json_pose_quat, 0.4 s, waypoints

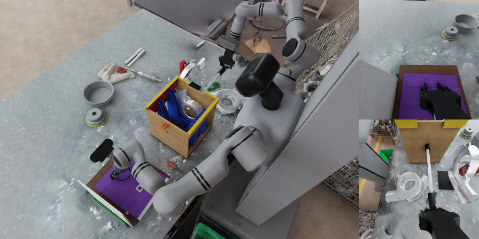R 310 -344 141, 1 26 -97, 100 -4 0, 6. L 409 414 100, 36 1 -93, 1 -100 0, 43. Camera -27 595 1090, 31 -46 -83, -83 -56 0
{"right": {"position": [0.310, -0.344, 0.141], "rotation": [0.091, -0.717, -0.685, -0.095], "gripper": 0.006}, "left": {"position": [0.409, 0.414, 0.100], "rotation": [0.002, -0.983, -0.006, -0.181], "gripper": 0.043}}

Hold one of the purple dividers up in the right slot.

{"right": {"position": [0.310, -0.344, 0.142], "rotation": [0.091, -0.714, -0.687, -0.100]}, "left": {"position": [0.392, 0.417, 0.099], "rotation": [0.002, -0.984, -0.003, -0.176], "gripper": 0.044}}
